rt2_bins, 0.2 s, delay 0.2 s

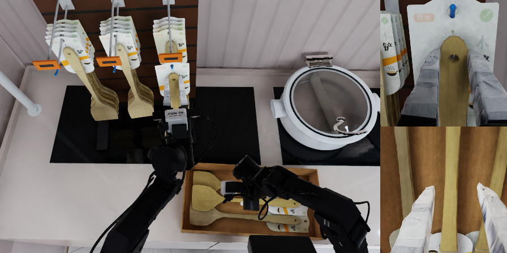R 266 -4 69, 0 23 -97, 100 -3 0, 41. L 436 211 490, 91 12 40, 13 -99 -1, 24. Camera 72 161 1042, 42 2 -91, 3 -100 0

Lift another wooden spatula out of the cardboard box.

0 128 129 122 128 128 128 153 129 128 126 128 128 128 203
